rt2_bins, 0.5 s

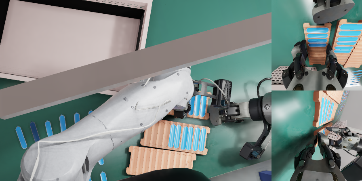R 275 -239 21, 13 80 -58, 9 58 81, 0. L 325 -179 24, -8 -22 -97, -93 36 -1, 62. Camera 205 -17 1186, 15 -4 -99, -23 -97 0

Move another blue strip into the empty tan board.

0 128 128 128 128 128 128 255 129 128 127 128 129 129 150
